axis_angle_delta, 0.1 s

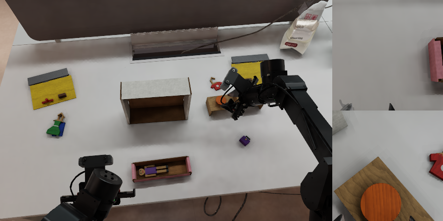R 569 -226 75, 39 51 -76, 79 -61 -1, 50. L 313 165 99, 54 5 -84, 1 -100 -6, 26. Camera 155 7 756, 50 -3 -87, -8 -100 0

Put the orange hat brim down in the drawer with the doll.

right position: 0.5 0.3 -0.6; rotation: -0.42 -0.87 -0.27 0.8; gripper: 4.9
left position: 0.0 0.0 0.0
